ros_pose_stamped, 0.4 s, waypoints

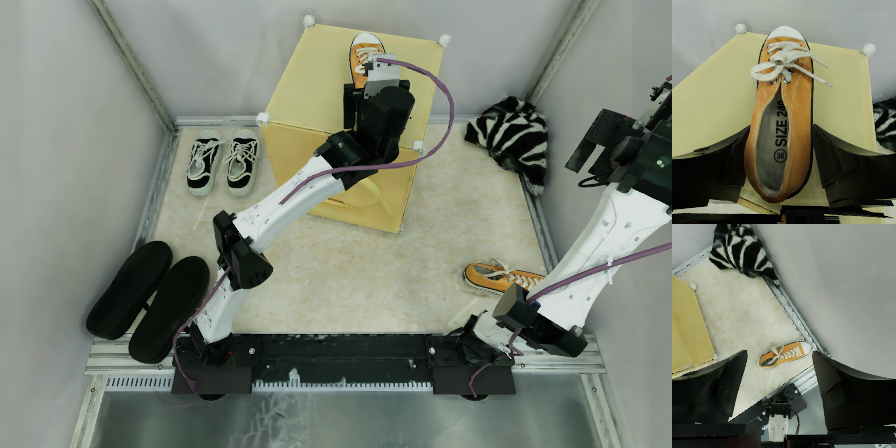R 225 -465 417, 63 -43 -65, -56 -83 0, 85. L 436 -68 390, 99 5 -10, 5 -100 1, 69. Camera -172 -5 945, 49 2 -87, 0 -100 -2
right_pose: {position: {x: 0.2248, y: -0.4653, z: 0.4171}, orientation: {x: 0.869, y: -0.268, z: 0.399, w: 0.122}}
right_gripper: {position: 0.0847}
left_pose: {position: {x: 0.4359, y: -0.0680, z: 0.3900}, orientation: {x: -0.743, y: -0.024, z: -0.669, w: 0.012}}
left_gripper: {position: 0.0685}

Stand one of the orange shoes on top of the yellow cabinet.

right_pose: {position: {x: 0.2245, y: -0.4655, z: 0.4168}, orientation: {x: 0.872, y: -0.265, z: 0.395, w: 0.118}}
right_gripper: {position: 0.0858}
left_pose: {position: {x: 0.4371, y: -0.0702, z: 0.3865}, orientation: {x: -0.741, y: -0.026, z: -0.670, w: 0.017}}
left_gripper: {position: 0.0280}
